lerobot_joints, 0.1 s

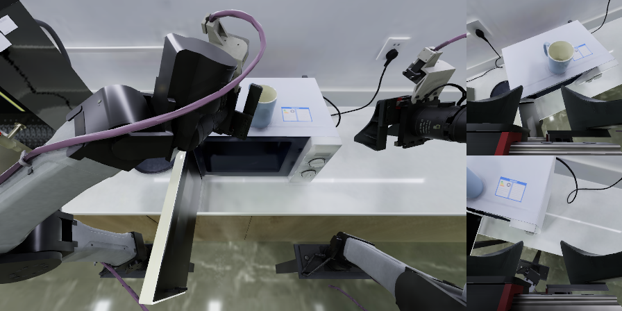R joints -20 65 95 -76 -27 -23, 238 -328 341, 75 21 -63, 26 -97 -2, 86. L joints -62 85 106 -50 -39 -12, 261 28 394, 88 -32 -36, -38 -92 -10, 87. Camera -48 12 668, 56 0 -83, 0 -100 0
{"right_j1.pos": -19.9, "right_j2.pos": 64.8, "right_j3.pos": 95.4, "right_j4.pos": -75.5, "right_j5.pos": -26.8, "right_j6.pos": -23.1, "right_grip.pos": 99, "left_j1.pos": -61.9, "left_j2.pos": 84.6, "left_j3.pos": 106.4, "left_j4.pos": -49.6, "left_j5.pos": -38.5, "left_j6.pos": -12.3, "left_grip.pos": 100}

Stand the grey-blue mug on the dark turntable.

{"right_j1.pos": -19.9, "right_j2.pos": 64.8, "right_j3.pos": 95.4, "right_j4.pos": -75.5, "right_j5.pos": -26.8, "right_j6.pos": -23.1, "right_grip.pos": 100, "left_j1.pos": -65.0, "left_j2.pos": 91.2, "left_j3.pos": 112.6, "left_j4.pos": -52.7, "left_j5.pos": -41.8, "left_j6.pos": -18.7, "left_grip.pos": 100}
